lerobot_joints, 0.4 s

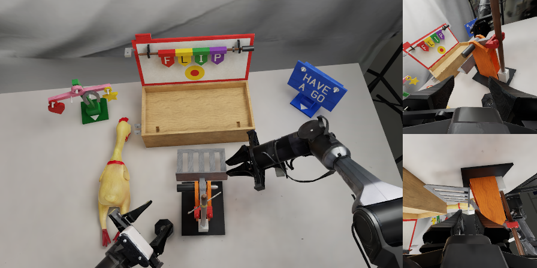R joints 7 116 -73 64 67 70, 354 -72 131, -5 81 -59, -98 6 17, 24. L joints -28 72 -7 20 -39 16, 238 123 153, 70 -62 -35, -71 -56 -43, 70. Camera 94 30 899, 43 -4 -90, -9 -100 0
{"right_j1.pos": 7.3, "right_j2.pos": 115.6, "right_j3.pos": -72.8, "right_j4.pos": 63.9, "right_j5.pos": 67.0, "right_j6.pos": 70.0, "right_grip.pos": 24, "left_j1.pos": -27.8, "left_j2.pos": 72.0, "left_j3.pos": -7.1, "left_j4.pos": 20.2, "left_j5.pos": -39.5, "left_j6.pos": 15.7, "left_grip.pos": 70}

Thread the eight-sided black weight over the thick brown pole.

{"right_j1.pos": 7.3, "right_j2.pos": 115.4, "right_j3.pos": -73.0, "right_j4.pos": 63.4, "right_j5.pos": 67.3, "right_j6.pos": 70.0, "right_grip.pos": 25, "left_j1.pos": -21.4, "left_j2.pos": 75.5, "left_j3.pos": -4.5, "left_j4.pos": 36.5, "left_j5.pos": -34.4, "left_j6.pos": -8.4, "left_grip.pos": 70}
